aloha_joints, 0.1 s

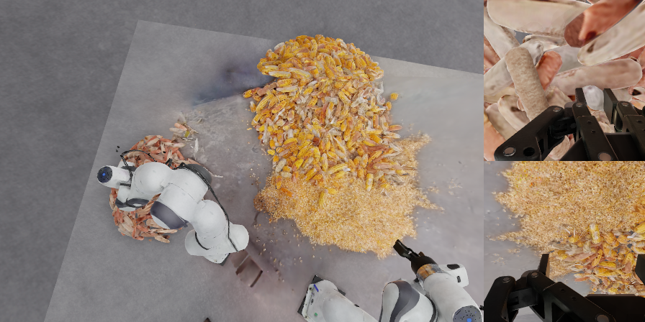R joints -2 -62 -7 -160 -3 125 -8, 348 -352 383, 45 0 -89, -1 100 0, 88. L joints 36 22 52 -134 -30 145 44, -2 817 77, 0 0 -100, -91 41 0, 24. Camera 136 268 1374, 19 11 -98, 50 -87 0
[0.626, 0.391, 0.912, -2.336, -0.526, 2.523, 0.775, 0.27, -0.042, -1.079, -0.125, -2.798, -0.051, 2.187, -0.134, 0.99]

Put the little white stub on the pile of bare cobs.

[0.616, 0.384, 0.923, -2.340, -0.518, 2.520, 0.761, 0.45, -0.042, -1.079, -0.125, -2.798, -0.051, 2.187, -0.134, 1.00]
